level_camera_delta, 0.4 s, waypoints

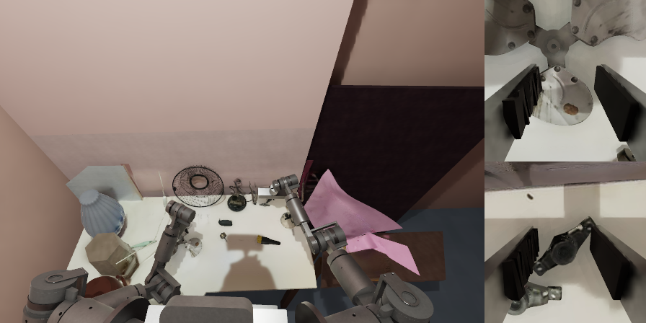R 164 1280 795, 1 94 34, 100 0 -2, 39. L -314 1223 533, 0 100 0, 43 0 90, 40. Camera 1299, 0 76 65, 100 1 0

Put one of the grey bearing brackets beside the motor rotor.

R500500500500500500461 L500500500500500500499
